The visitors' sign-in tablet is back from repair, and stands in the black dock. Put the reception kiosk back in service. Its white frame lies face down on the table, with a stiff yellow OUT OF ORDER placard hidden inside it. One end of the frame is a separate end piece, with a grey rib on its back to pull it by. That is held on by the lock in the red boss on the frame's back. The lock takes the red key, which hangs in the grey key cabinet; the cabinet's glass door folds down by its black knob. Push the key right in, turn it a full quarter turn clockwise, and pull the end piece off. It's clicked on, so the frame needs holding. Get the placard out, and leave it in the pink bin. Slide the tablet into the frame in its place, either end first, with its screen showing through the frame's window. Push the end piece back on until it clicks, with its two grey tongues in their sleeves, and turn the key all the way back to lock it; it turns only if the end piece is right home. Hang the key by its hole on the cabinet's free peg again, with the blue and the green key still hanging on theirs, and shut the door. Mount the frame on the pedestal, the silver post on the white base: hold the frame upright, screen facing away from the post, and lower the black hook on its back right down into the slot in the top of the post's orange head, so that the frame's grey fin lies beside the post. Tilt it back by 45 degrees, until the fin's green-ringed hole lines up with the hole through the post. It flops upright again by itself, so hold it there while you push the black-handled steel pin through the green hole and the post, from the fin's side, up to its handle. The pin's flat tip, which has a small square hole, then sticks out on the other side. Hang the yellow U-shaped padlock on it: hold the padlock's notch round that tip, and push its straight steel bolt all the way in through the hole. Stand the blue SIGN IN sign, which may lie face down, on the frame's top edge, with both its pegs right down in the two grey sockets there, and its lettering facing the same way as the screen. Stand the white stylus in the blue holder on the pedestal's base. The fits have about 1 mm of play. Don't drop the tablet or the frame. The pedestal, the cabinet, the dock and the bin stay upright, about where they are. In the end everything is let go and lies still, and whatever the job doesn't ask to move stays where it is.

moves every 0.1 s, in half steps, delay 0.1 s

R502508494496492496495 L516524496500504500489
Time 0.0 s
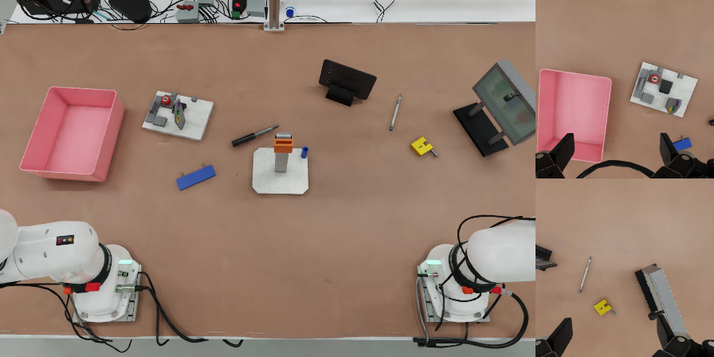C569 R653639422506600505600494499089e641593302 L379650417500600498600500507089e376593300

R504518488492482490495 L532550492500506500489
R506526482490474486495 L548572488500510500490
R508522484490480486500 L542558484500508500500
R508522482490478484495 L544558480502508500489
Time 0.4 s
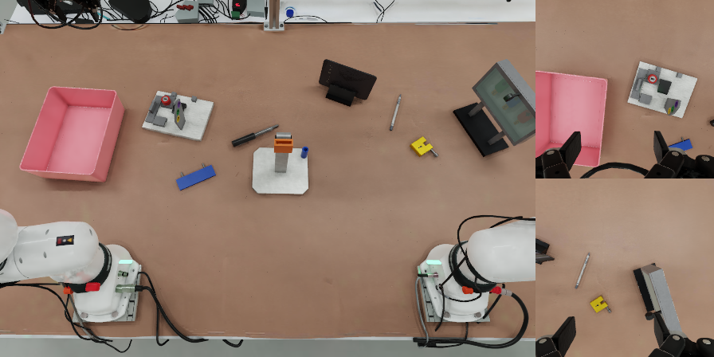C569 R653642421508600503599492506084e640593302 L383657417500600497600500505078e376593300

R512520480490474484495 L544556476504508500489
R514522476488470482495 L548562474504510500489
R512516478492478484500 L538546472502508500500
R510516476492476484494 L540548470502508500488
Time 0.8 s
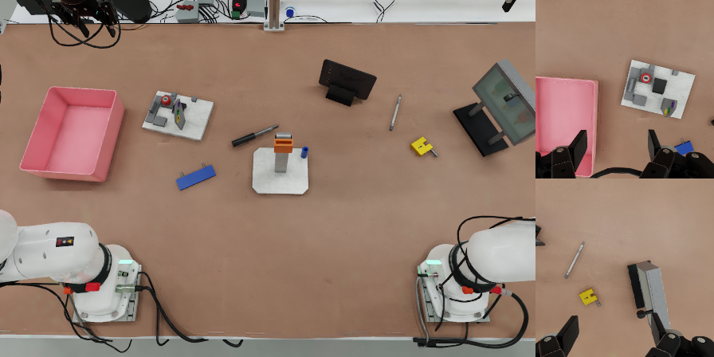C569 R654646419514599498597486519079e640593302 L391669416500600497600500499067e377593299

R510516476490474482494 L542550472504508500489
R512518472490470480494 L548560472504508500490
R510512476492476484500 L538546472504506500500
R510512474494476484495 L538548472502506500489
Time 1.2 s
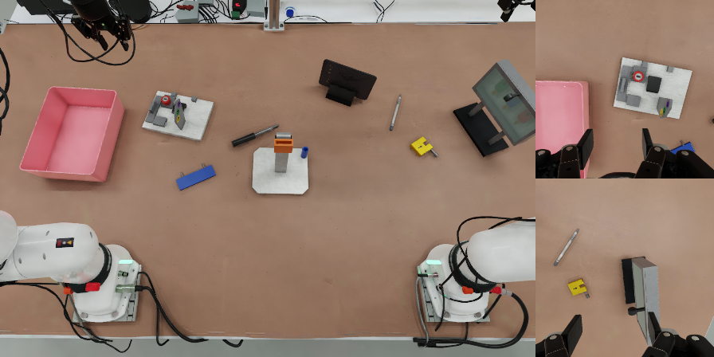C569 R655650417521598495593482531073e639593302 L397678414500600497600500494055e378593299

R512512472494474484495 L540552472504506500489
R514514470492470482495 L546560472504508500489
R510508472494476486500 L538544476504506500500
R510508470494474484495 L540548476502506500493
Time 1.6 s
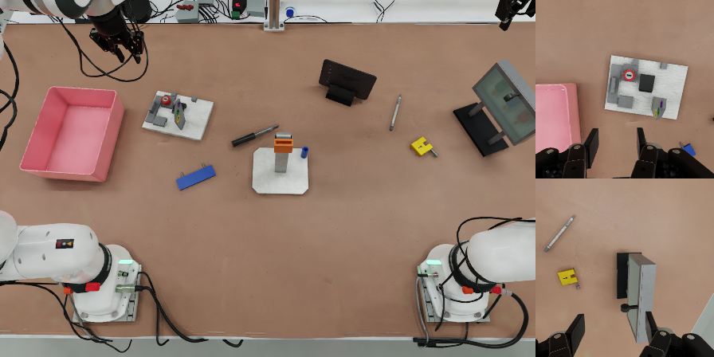C569 R656654415527596492588478542068e639593301 L403687412500600498599500490044e379593298

R512510470494472484495 L540552478502506500494
R514512468494468482495 L546564480502508500494
R510508472496476486500 L538550484
R510508470496474484495 L540556486502506500500
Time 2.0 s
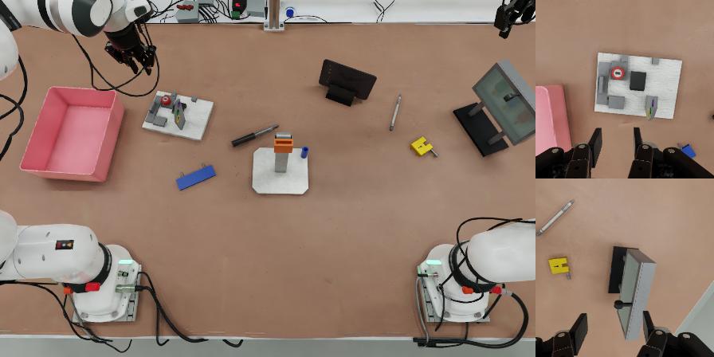C569 R656658412533594492581476553063e638592299 L409695409500600498599500485037e380593299

R512508468494472484495 L544562490502506500500
R514512468492468482495 L550574490502506500500
R510508472494474486500 L540560492
R510508472496474484495 L540564492502506502500
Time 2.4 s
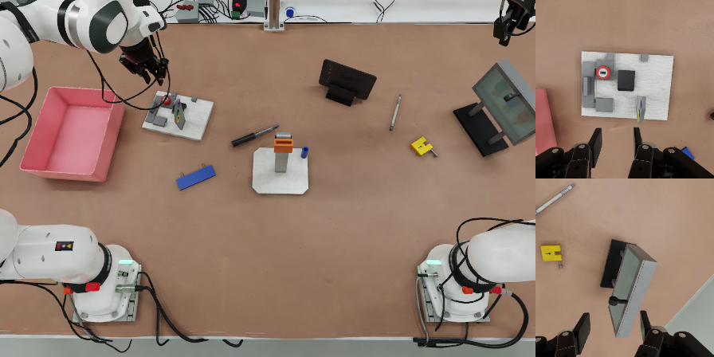C569 R657660410539592491574474562058e638592298 L415703407501600499598499482037e381593300

R512508472494472484495 L540566494502506502500
R514510468494468482495 L546574494502508504500
R510506472496474486500 L536558496502506504500
R512512468494468482494 L522536500
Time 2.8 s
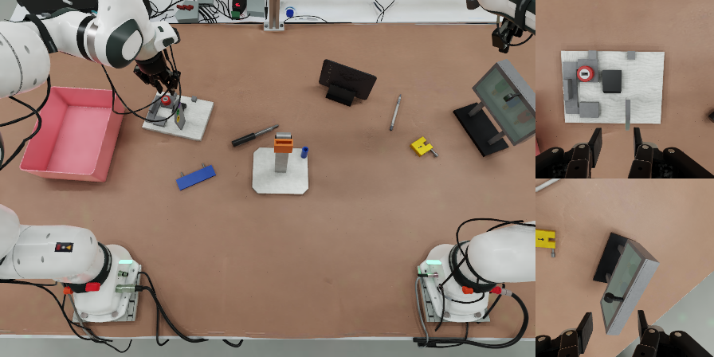C569 R658664408545589492565473571052e637591295 L421713405502600499597498478037e382595304

R514516464490462478495 L508516504
R516524460486456476490 L498502506
R514528456486452474494 L496498506
R514530456486450474492 L496498506
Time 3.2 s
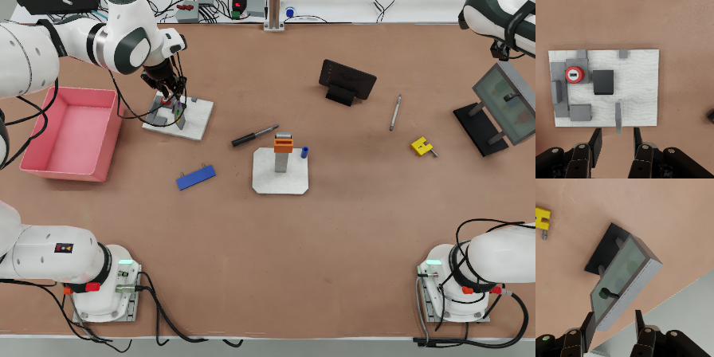C569 R660670405555583495547473584043e637590291 L424716405501600499597498476037e382596306

R514528454486450474500 L498498506
R514528454484450474495 L500498504
R514526454484450474500
R514526456484448474500
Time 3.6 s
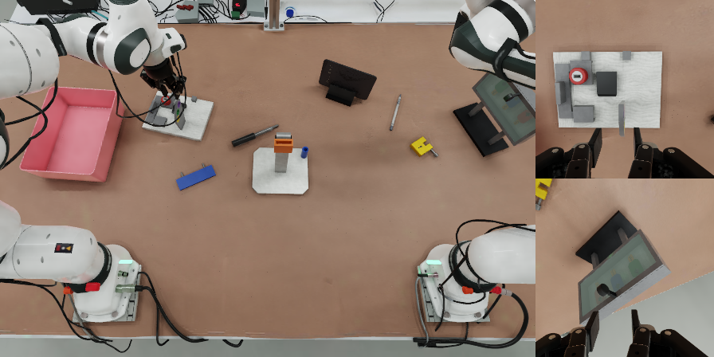C569 R661677400565576501524478594037e637589287 L423716405500600500597500477037e383596306

R514526456484448474500
R514526456484448474500
R514524456484448476500
R510510464490462482500
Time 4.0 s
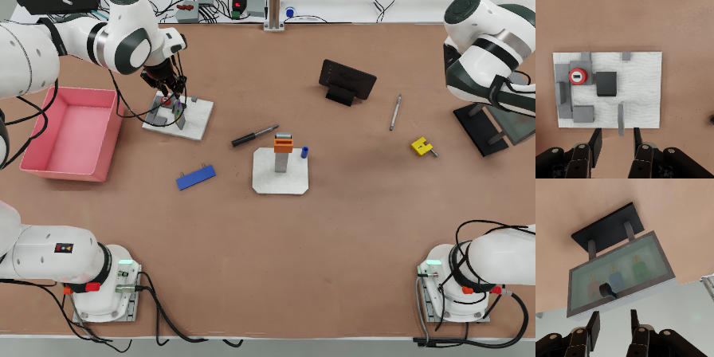C569 R663683396573568510499486599037e638589282 L423716406500600500597500477037e383596306

R508506466492466484500
R508502472492466484500
R508502476492466484500
R506498478496474488500
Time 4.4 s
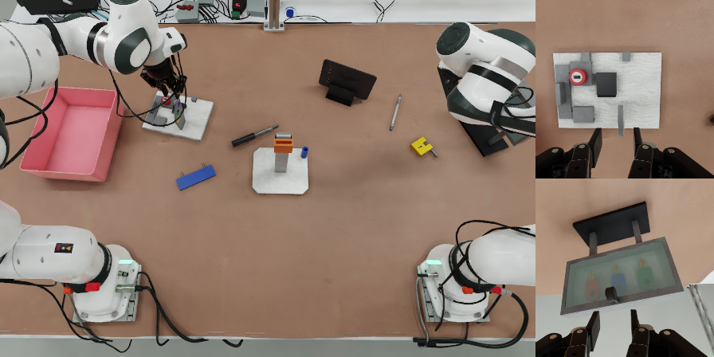C569 R664687392575564517484492598037e638589278 L423716406500600500597500477037e383596306

R504496480496476488500
R504492482498478488500
R504492484496476488500
R504494482496476488500
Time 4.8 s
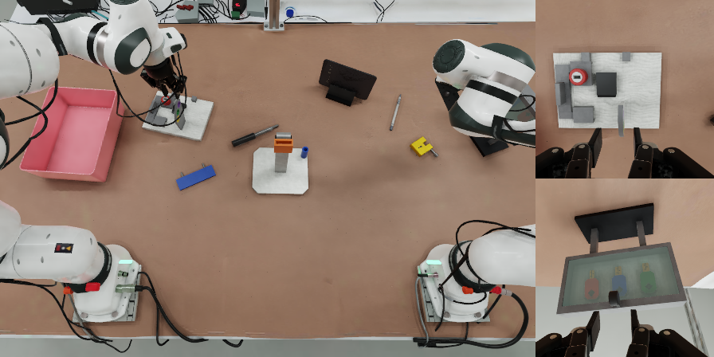C569 R665690391576561521476496597037e638589276 L423716406500600500597500477037e383596306

R504494482496476490500
R504492482498480490500
R502486486500484494500
R502482490502488494500
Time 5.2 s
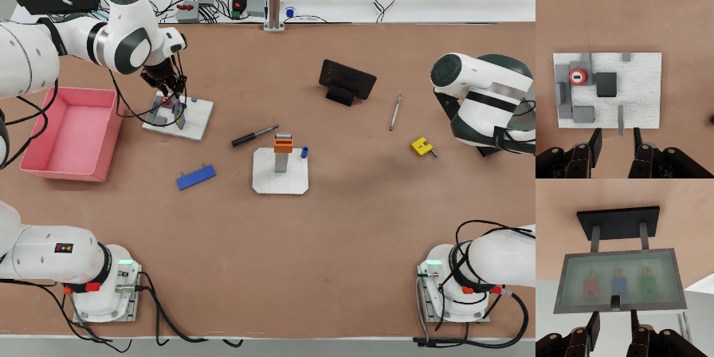C569 R665692389577559525469500595037e639589274 L423716406500600500597500477037e383596306

R500478494502490496500
R502478494502492496500
R500478496502492496500
R500478496504492496500
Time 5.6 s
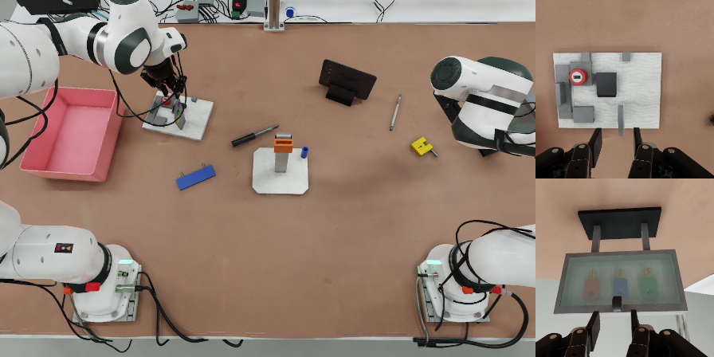C569 R665692389577559526467501595037e639589273 L423716406500600500597500477037e383596306

R500480494504494498500
R500486492
R502492494
hold
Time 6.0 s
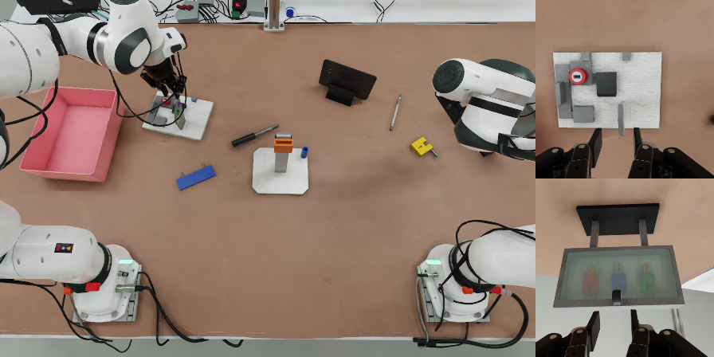C569 R665690388577558529465500594037e639589270 L423716406500600500597500477037e383596306

hold
R500504504
R500504506
R500504506
R500504506
R500504506
R500504506
R500504506
R500504506
R500504506
R500504506
R500504504
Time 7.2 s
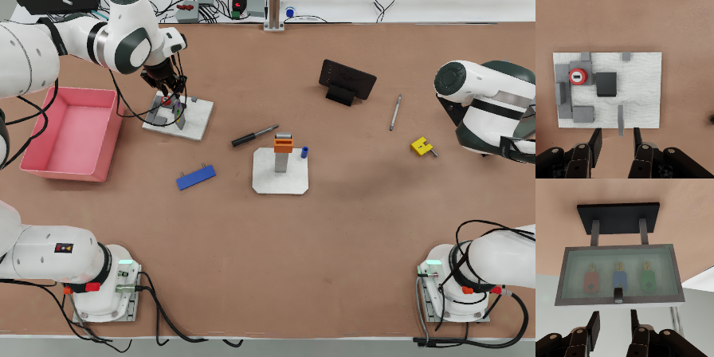C569 R665689388576558529465499593037e640589269 L423716406500600500597500477037e383596306

R502504504
hold
hold
hold
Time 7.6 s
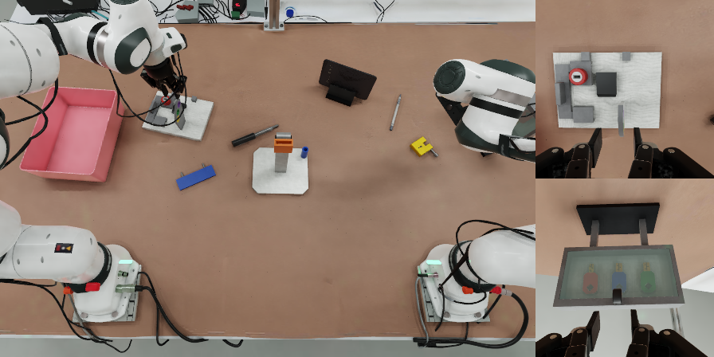C569 R666690388577558529465500594037e639589270 L423716406500600500597500477037e383596306

hold
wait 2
R520514504 L500526500
R542530512 L502554500
R540530510 L502552500
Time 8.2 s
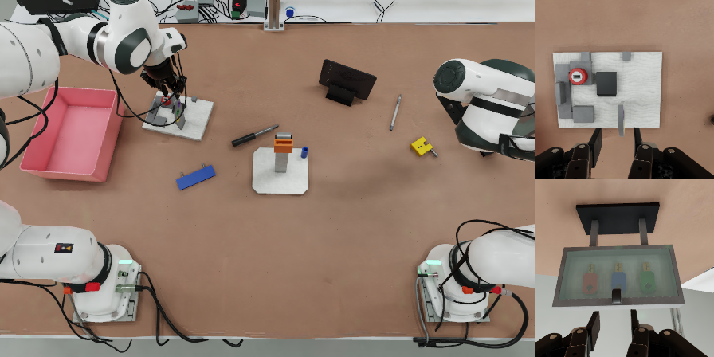C569 R667690389576557529464500593037e639589271 L423717405500600499597500476037e383596307

R548540510 L502562502
R546542510 L502558502
R540538510498500500500 L500550502
R538534510 L500546500
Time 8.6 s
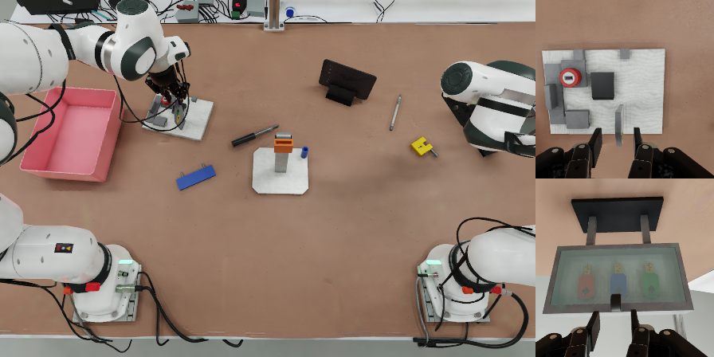C569 R674695391577558529465500594037e639589275 L424726406500600498597499476037e383598312

R532528510 L498538500
R526520512 L496534500
R522516512 L496528500
R520514512 L496524500
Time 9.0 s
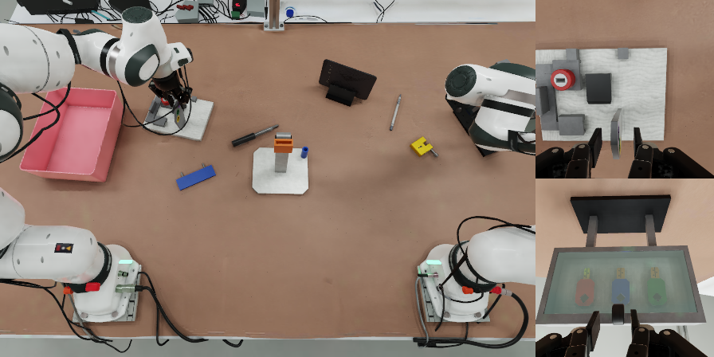C569 R678699392577558528465501594037e639589279 L424731406500600498597499476037e383600315

R516512510 L494520500
R516512508 L494520500
R516512508 L494520498
R516510508 L494520498
